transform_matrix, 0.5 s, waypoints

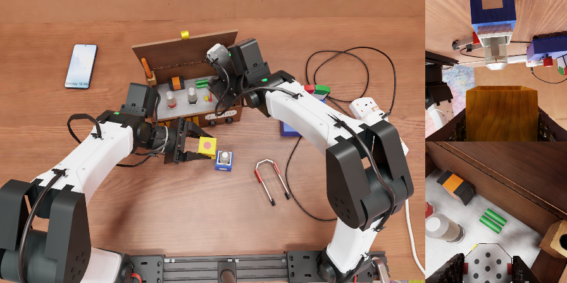R 463 8 104, 49 45 -75, 69 -73 1, 39. L 275 37 131, -8 -88 -47, 99 -14 9, 42. Camera 65 30 792, 32 -1 -95, -3 -100 0
right matrix: 0.539 0.686 0.489 0.463 0.517 -0.728 0.451 0.008 0.665 0.010 -0.747 0.104; gripper: 0.039
left matrix: 0.149 0.986 -0.079 0.275 0.455 -0.140 -0.879 0.037 -0.878 0.095 -0.470 0.131; gripper: 0.042

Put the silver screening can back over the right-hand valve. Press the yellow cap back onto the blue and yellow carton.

right matrix: 0.548 0.686 0.479 0.462 0.524 -0.728 0.443 0.008 0.652 0.008 -0.758 0.094; gripper: 0.033
left gripper: 0.034
